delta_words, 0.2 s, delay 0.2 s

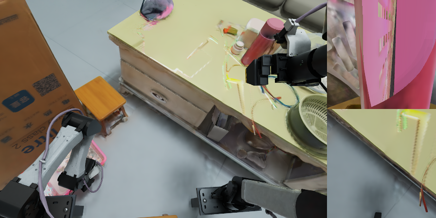R 314 327 302, -5 88 47, 100 0 9, 94. L -287 1007 142, -10 97 21, 72 22 -66, 10. Camera 1069, 10 86 49, 99 -11 0

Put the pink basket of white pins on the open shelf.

R right 0 open 1 L left 5 up 38 away 4 tipaway 1 ccw 1 tipleft 2 close 10
